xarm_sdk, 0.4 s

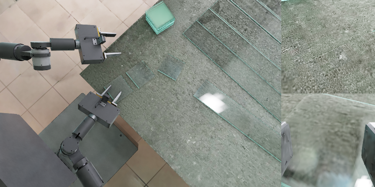R 432 26 20, 85 20 -49, 22 -97 0, 46. L 582 161 88, 74 -46 -48, -52 -85 1, 85. Base. Head 0 48. Camera 413 -164 885, 11 11 -99, 70 -71 0
right.set_servo_cartesian([432.0, 26.4, 19.9, -179.5, -60.9, 12.5])
right.set_gripper_position(454)
left.set_servo_cartesian([582.4, 160.9, 87.9, 179.4, -61.2, -31.1])
left.set_gripper_position(837)
base.move(0.0, 0.0, 0.0)
head.move(0.0, 47.9)

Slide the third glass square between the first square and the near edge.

right.set_servo_cartesian([437.9, 21.0, 19.8, -180.3, -60.8, 15.2])
right.set_gripper_position(450)
left.set_servo_cartesian([582.3, 161.0, 87.8, 179.4, -61.1, -31.1])
left.set_gripper_position(834)
head.move(0.0, 47.7)
